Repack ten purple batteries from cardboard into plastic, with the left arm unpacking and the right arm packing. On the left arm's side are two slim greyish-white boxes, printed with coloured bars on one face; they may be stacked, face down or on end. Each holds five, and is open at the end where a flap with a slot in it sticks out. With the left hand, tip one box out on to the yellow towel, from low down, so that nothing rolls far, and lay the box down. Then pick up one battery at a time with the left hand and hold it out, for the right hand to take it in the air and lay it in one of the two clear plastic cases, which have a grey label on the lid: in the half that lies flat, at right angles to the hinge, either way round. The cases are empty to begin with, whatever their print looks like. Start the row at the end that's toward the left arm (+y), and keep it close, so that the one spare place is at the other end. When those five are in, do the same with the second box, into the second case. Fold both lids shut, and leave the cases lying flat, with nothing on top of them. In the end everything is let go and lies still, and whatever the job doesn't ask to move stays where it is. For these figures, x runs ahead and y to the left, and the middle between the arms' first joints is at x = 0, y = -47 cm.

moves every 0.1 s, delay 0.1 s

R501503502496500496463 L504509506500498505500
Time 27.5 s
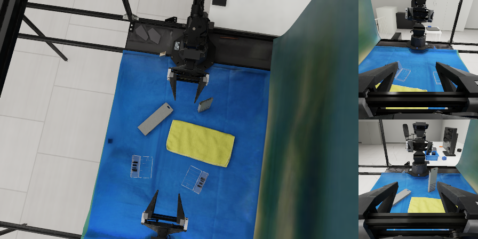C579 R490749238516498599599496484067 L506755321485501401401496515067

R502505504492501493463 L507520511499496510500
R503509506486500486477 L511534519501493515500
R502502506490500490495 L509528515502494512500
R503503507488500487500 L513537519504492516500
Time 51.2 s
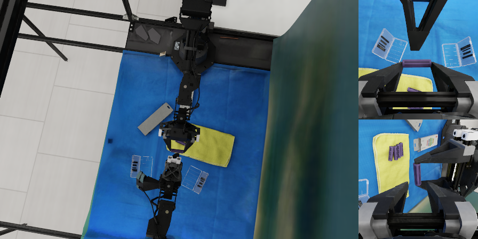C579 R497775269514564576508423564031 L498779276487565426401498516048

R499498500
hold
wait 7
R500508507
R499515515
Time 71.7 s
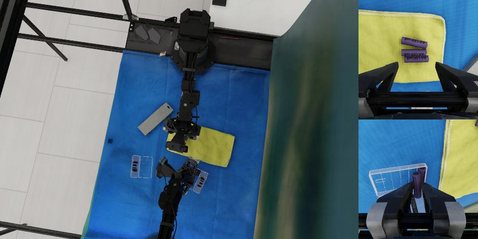C579 R515820255533592521533468589013 L502814296493598483403498526065

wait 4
R501502500 L501509500501498499500
R502504501500501500500 L501518500501496499500
R501506501 L500519500500497500500
R499508501 L499517502
R499505502 L499511503
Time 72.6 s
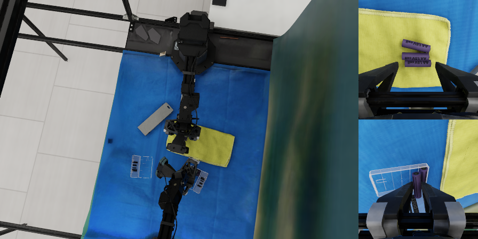C579 R516821255533592520534468589013 L503819295494598483403498523065

R497504502 L499507504
R496503503 L498504504
R495502503 L498503504
R495501504 L499503505
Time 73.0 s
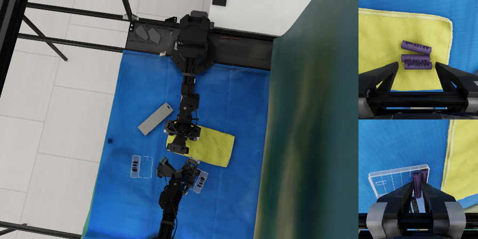C579 R516822255533592520535468588013 L503820295494598482403498523065

R496501503 L499503504
R496501503 L499502503
R496501503
R497501503
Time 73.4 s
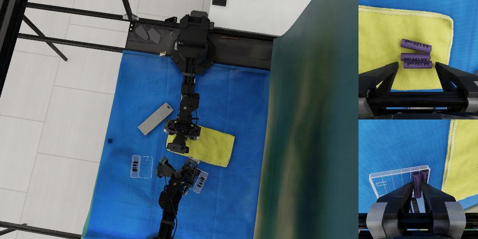C579 R515822255533592520535469588013 L503821296494598483403498523065

R498500503
R499499502
hold
hold
R500498502
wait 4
L500499502
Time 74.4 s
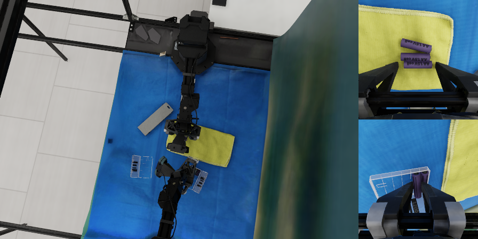C579 R515822255533592520534469589013 L503821296494598483403498523065

L499499503
L499499501
L499499500
hold
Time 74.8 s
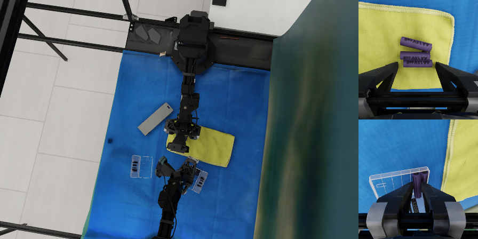C579 R515822255533592520534468589013 L503821297494599484403498522065

L498499500
L498498499
L498498500
L498498499
L498498499
L499497499
L499498500
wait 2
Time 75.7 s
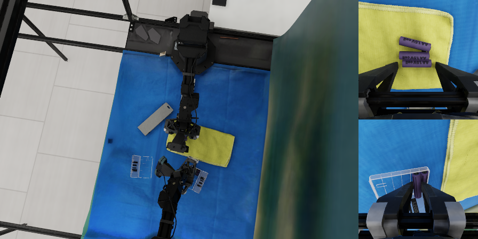C579 R515822255533592520534469589013 L503821297494598483403498523065

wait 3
R500501500500500500518 L500500500500500500476
R501500500500500499518 L500500499500500500476
R500500500500500500512 L500500500500500500486
L500500500500500500494
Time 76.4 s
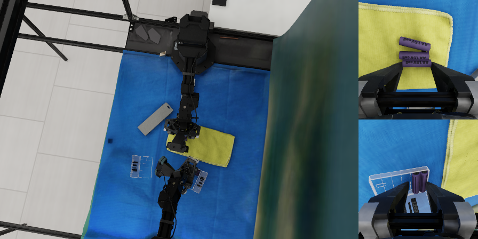C579 R515822255534592520534468588029 L503821297494598483403498523048

L500500500500500500494
L500500500500500500494
L500500500500500500504
R500498499
R500496498
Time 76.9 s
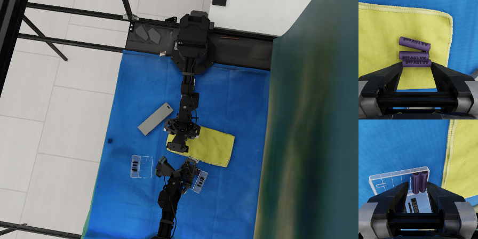C579 R515822255533592520534468588030 L503821297494598483403498523048

R500483499 L500488500
R500470500 L500476500
R496452505505498500500 L499458492494499501500
R491439508510495500500 L497445483487499502500
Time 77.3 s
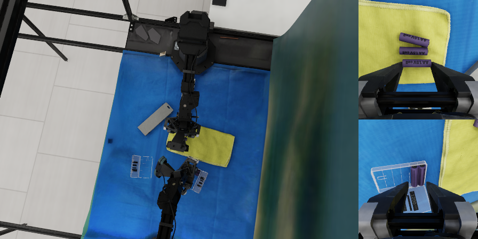C579 R515816255533592520534469589030 L503817298494599484403498522048

R480435513518490501500 L495441472478498504500
R471436518525486502500 L493442466472497505500
R466439518528484502500 L493443462468497506500
R465443516528483502500 L492446463468497506500
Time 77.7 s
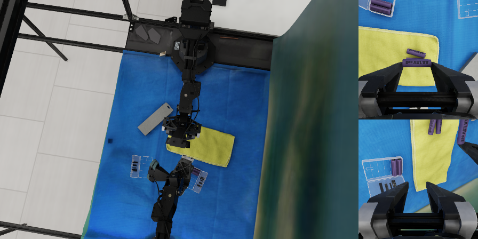C579 R508793261528585545522449583030 L501798289491591459402499520048

R469453518525485502500 L493455470472497505500
R473462520523487503500 L494463474476497505500
R485487522514492503500 L495473481483499503500
R493504523508497503500 L496480485488499502500
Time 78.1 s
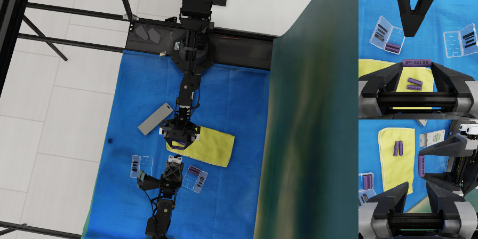C579 R498776268516567573507426567030 L499783279487572431401499517048

R499515520502500502500 L498489491493499501500
R500515519 L498495495496500500500
R501508513 L500497498
R500504507
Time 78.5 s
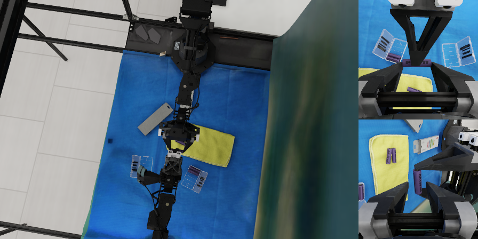C579 R498779274514565575507424564030 L498779277487566426401498516048

R499501504
R500501504
R500500503
R499501503
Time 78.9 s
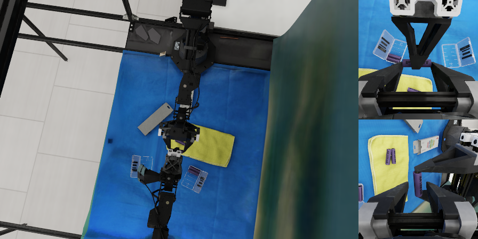C579 R498780275514564575507424564030 L498779276487565425401498516048

R500500502
hold
hold
hold
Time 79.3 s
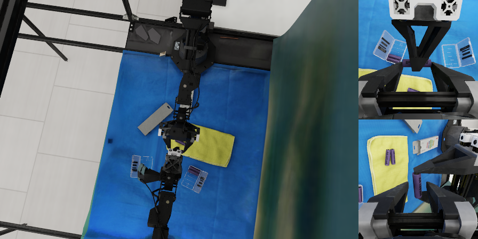C579 R498780276514564575508423564030 L498779276487565425401499516048

hold
R500500500500500500478
R500501500500500500478
R499500500501500500489
hold
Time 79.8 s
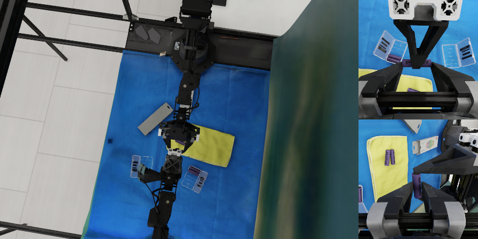C579 R498780276514564576508423564012 L498779276487565425401499516048

hold
hold
R500501500500500500505
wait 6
L500501500500500500519
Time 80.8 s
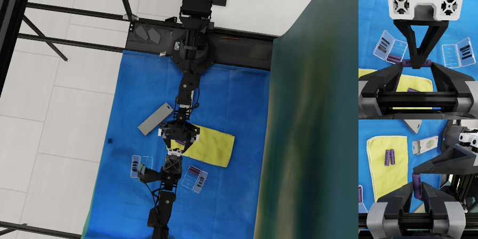C579 R498780276514564576508423564012 L498779276487565425401499516048

L499501500501500500519
L500501500501500500512
R501502498
R501501499
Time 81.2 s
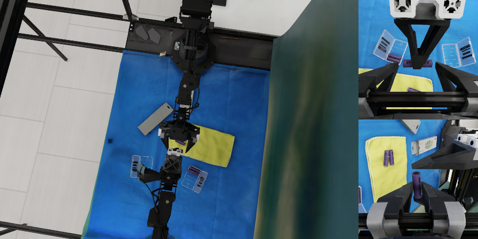C579 R497780276514563576508423563012 L498779276487565425401499516065

R501502498
R501502498
R499504487 L502502509
R499508475498501500500 L503504519
R508521468490506500500 L505519526508501499500
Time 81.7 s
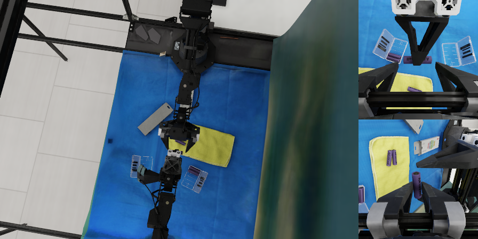C579 R497781273513565575508424564012 L498780278487566426401499516065

R519533467483511499500 L507531528516503497500
R528546467475514497500 L508546525524503495500
R533554467471516496500 L510554522528503494500
R537553469471517497500 L510556518529503494500
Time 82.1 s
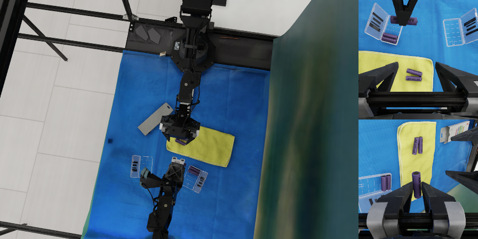C579 R502794262522579557517439578012 L499791287487580441402499520065

R536549473472516497500 L509552515528503494500
R529545481479513497500 L509543512524502495500
R520542488486509498500 L508537510521502495500
R512532495494504498500 L507527508515502497500
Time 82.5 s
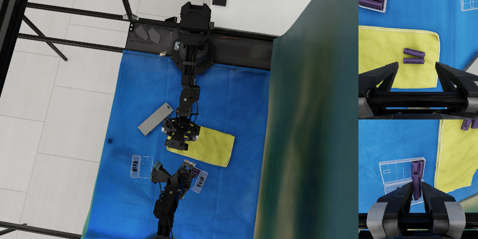C579 R511812252532592525531465589012 L501808292491595471403499524065

R508524499 L506518505511501498500
R505512500 L505509502506500499500
R503507497 L504504501
R503502497 L504499500
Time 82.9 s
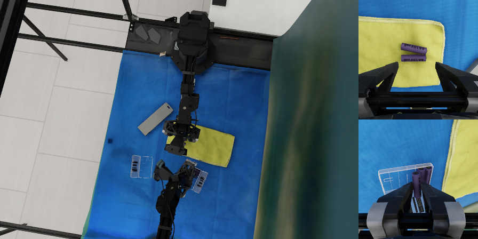C579 R513819253533592522532467589012 L501815294493598483404498526065

R503502496 L504499500
R503501496 L504498499
R503502496 L504499500
R503501497 L504499500
R502501497 L502499499
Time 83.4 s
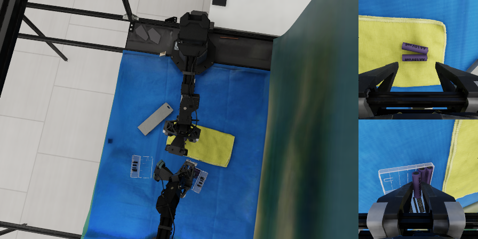C579 R513820252533592522532467589012 L502815294493598484403498526065

hold
hold
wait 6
R501502500 L501508499
R501504500 L501516497
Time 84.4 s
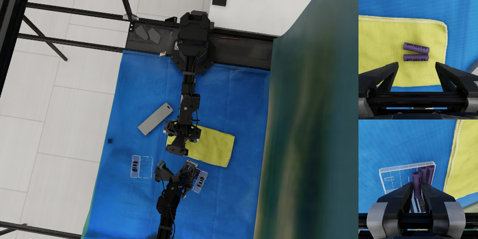C579 R514820252534592521532468589012 L503815293493598483403498526065

R501507499 L501519498
R500508501 L501518501
R498506501 L500513503
R497504501 L500509504
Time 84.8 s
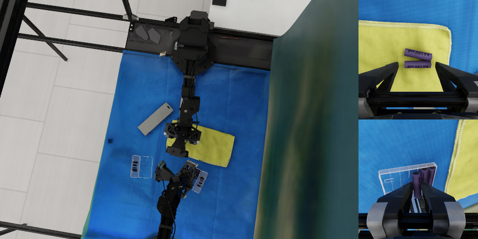C579 R514822252534592521533467589012 L503819291494598482403499526065

R496503502 L500508507
R496502502 L500507506
R495502502 L500506506
R495500503 L500506506
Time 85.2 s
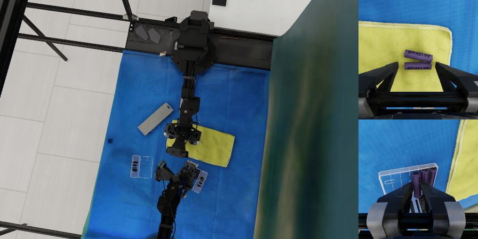C579 R514822251534592521534468588012 L503819291494598482403499526065

R496501502 L500504505
R496501502 L500503503
R496501502
R497500502
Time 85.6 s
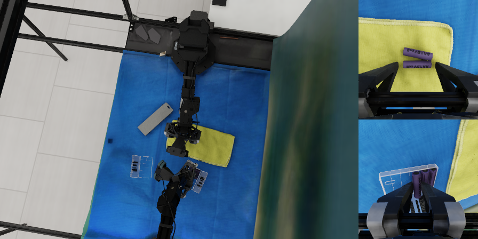C579 R514823252534592521533468589012 L503821293494598483403498526065

R498500502
hold
hold
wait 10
R500500500500501500519 L500500501500500500476
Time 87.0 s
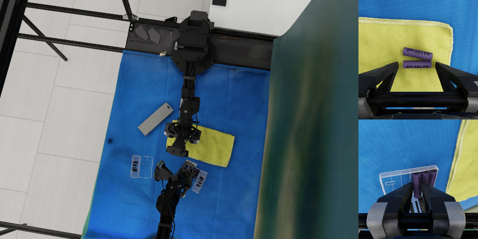C579 R513823252534592521533468589012 L503821293494598483403498526065

R500499500500501500519 L500500500500500500476
R500500499499501500512 L500500500500500500486
L500499499500500500494
L500499499500500500494
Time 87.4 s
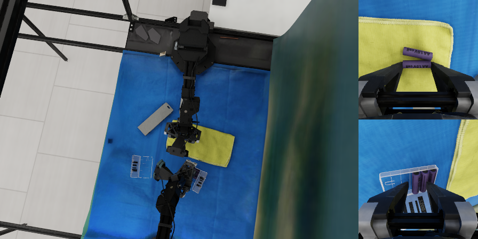C579 R513822252534592520533468589030 L503821293494598483403498526048

L500500500500500500494
L500500500500500500504
R500498499
R500496499
R500483499 L500488500
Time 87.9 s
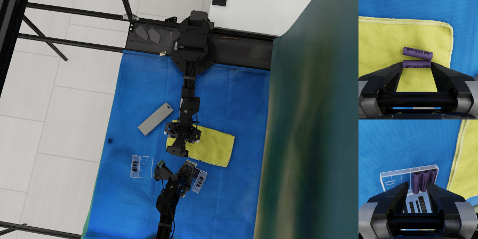C579 R513823252534592520534469589030 L503821293494598484403498526048

R501469501 L500475499
R496450506506497501500 L498455493493499501500
R492438510510495501500 L496440484486498502500
R483432517519491501500 L494436476477496505500
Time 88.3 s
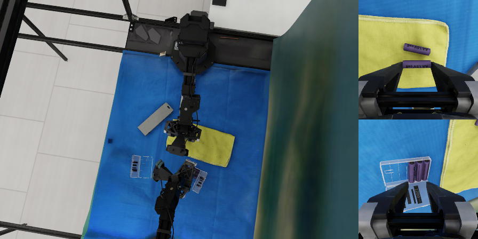C579 R512809253532591524531465589030 L503811293493598480403498525048

R474433522525487502500 L491437471470496506500
R468434525529483502500 L490441470467495507500
R467439523529483502500 L490445472468495507500
R472450523526485502500 L489452476472496506500
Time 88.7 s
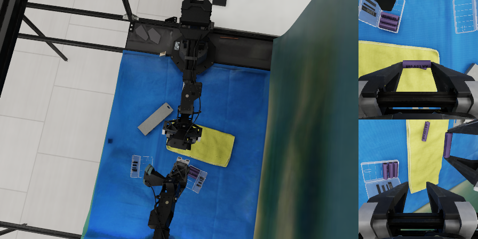C579 R504788261525581554517442580030 L501794284489586451402500520048

R476461524523487502500 L488458480475498505500
R486484524515493503500 L489468486481499504500
R493501525508497503500 L491475490486499503500
R499512521503499502500 L493486495492500502500
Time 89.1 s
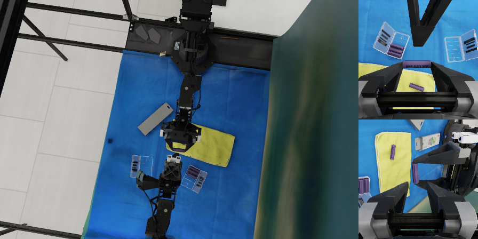C579 R497777270514565574508424565030 L500782277488570429401499516048

R500511519 L494490498495501501500
R501505512 L495494500
R501500507 L494495500
R501498503 L495495500
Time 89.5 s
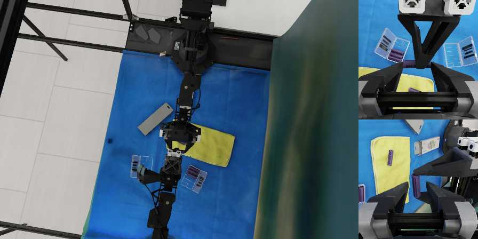C579 R497780275513565575508424564030 L499780276488566426401498515048

R501498503 L495495500
R501498503 L496496501
R501498502 L497498500
R501499502
